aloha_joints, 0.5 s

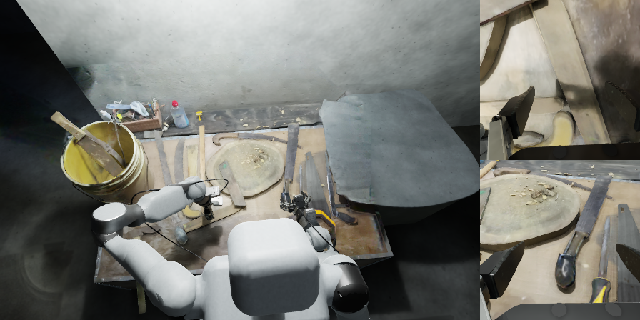R joints -92 72 28 115 14 -25 1, 432 -217 157, 83 10 -55, 14 -99 3, 100. L joints -7 -45 76 -92 -25 37 40, 411 164 78, 0 -13 -99, -100 -1 0, 79. Camera -45 55 1454, 46 -3 -88, -9 -100 -1
[-0.124, -0.785, 1.331, -1.599, -0.433, 0.650, 0.693, 0.79, -1.602, 1.265, 0.491, 2.009, 0.239, -0.430, 0.023, 1.00]

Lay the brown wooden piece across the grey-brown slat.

[-0.109, -0.765, 1.364, -1.626, -0.635, 0.725, 0.493, 0.79, -1.602, 1.265, 0.491, 2.009, 0.239, -0.430, 0.023, 1.00]
